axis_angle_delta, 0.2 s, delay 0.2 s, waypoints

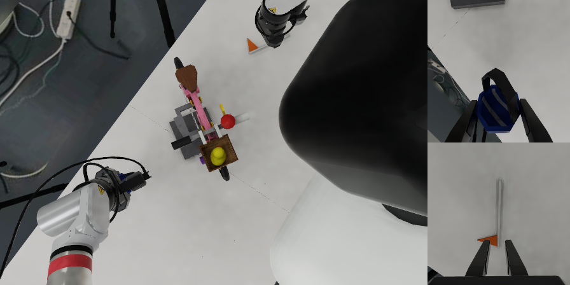R 321 -409 66, 0 0 -100, -87 49 0, 24. L 413 259 122, 1 -27 -96, -87 46 -14, 64. Camera 187 109 928, 9 -13 -99, -82 -57 0

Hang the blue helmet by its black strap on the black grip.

right position: 0.1 0.1 0.0; rotation: -0.70 0.52 0.49 0.1; gripper: 2.3
left position: -4.2 -6.9 6.4; rotation: -0.88 0.22 0.42 37.6; gripper: 2.3
